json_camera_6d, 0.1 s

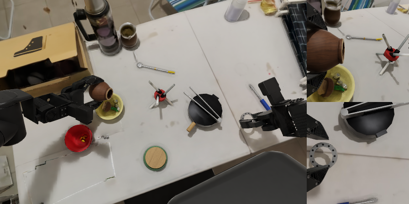R 365 66 789, -14 12 98, 92 -36 17, 55. L -198 -45 795, 52 -28 81, -14 91 40, 80. Camera 862, 0 -31 -95
{"right": {"position": [0.365, 0.066, 0.789], "rotation": [-0.375, -0.925, 0.055, 0.916, -0.361, 0.174], "gripper": 0.055}, "left": {"position": [-0.198, -0.045, 0.795], "rotation": [0.843, 0.321, -0.431, -0.140, 0.905, 0.401], "gripper": 0.080}}

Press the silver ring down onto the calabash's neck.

{"right": {"position": [0.338, 0.051, 0.766], "rotation": [-0.409, -0.913, -0.008, 0.891, -0.401, 0.215], "gripper": 0.013}, "left": {"position": [-0.191, -0.051, 0.786], "rotation": [0.838, 0.298, -0.458, -0.126, 0.921, 0.369], "gripper": 0.038}}
